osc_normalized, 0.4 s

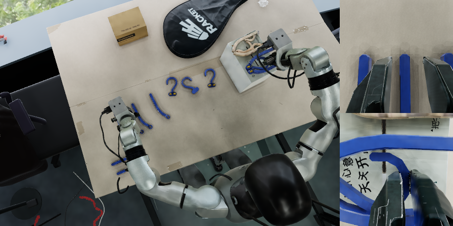R 356 -244 184, 43 5 -90, 12 -99 0, 7. L 401 298 48, 61 9 -79, 14 -99 -1, 24. Camera 172 190 942, 17 -7 -98, -36 -93 0

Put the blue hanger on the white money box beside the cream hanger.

[0.001, 0.000, 0.003, 0.000, 0.000, 0.000, 1.00, -0.006, 0.005, -0.008, 0.002, 0.002, 0.006, 0.40]
